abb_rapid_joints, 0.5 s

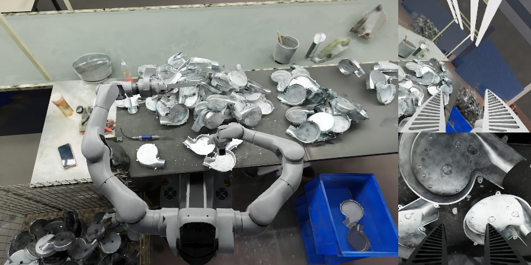R joints 8 -48 -108 -110 -36 27 60, 535 -108 68, 33 6 -94, -17 99 0, 80. L joints -10 50 83 -59 -109 57 -57, 629 55 513, 18 -98 -5, -63 -15 76, 79. Camera -107 13 1402, 47 -1 -88, 2 -100 2
T_ROB_R: MoveAbsJ [8.0,-47.9,-107.9,-109.8,-36.2,27.4,59.8], vmax, fine, tool0;
T_ROB_R: g_MoveTo 79.9;
T_ROB_L: MoveAbsJ [-10.3,50.2,83.4,-59.0,-109.2,56.6,-57.2], vmax, fine, tool0;
T_ROB_L: g_MoveTo 79.4;

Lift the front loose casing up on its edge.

T_ROB_R: MoveAbsJ [6.6,-46.6,-108.3,-107.4,-37.9,27.2,57.8], vmax, fine, tool0;
T_ROB_R: g_MoveTo 30.1;
T_ROB_L: MoveAbsJ [-10.3,50.2,83.5,-59.0,-109.2,56.7,-57.3], vmax, fine, tool0;
T_ROB_L: g_MoveTo 79.9;
